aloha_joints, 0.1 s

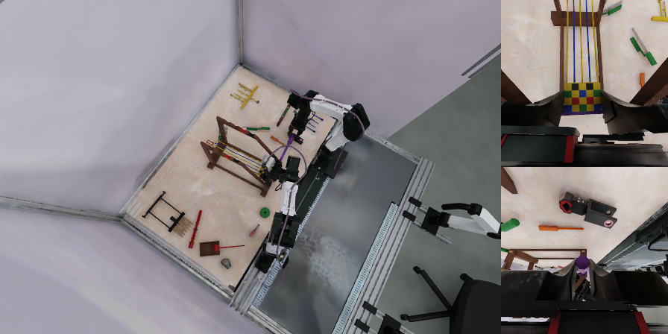R joints -12 81 56 -70 -16 72, 211 -267 108, -4 31 -95, -100 -8 1, 24. L joints -72 101 68 -29 -55 -61, 240 -18 114, 85 2 -52, 4 -100 4, 72. Camera 128 300 1298, 15 -24 -96, -84 -54 1
[-1.250, 1.771, 1.182, -0.510, -0.955, -1.063, 0.81, -0.215, 1.422, 0.978, -1.215, -0.281, 1.261, 0.27]

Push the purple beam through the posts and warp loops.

[-1.250, 1.771, 1.182, -0.510, -0.955, -1.063, 0.35, -0.193, 1.414, 0.970, -1.208, -0.285, 1.284, 0.00]
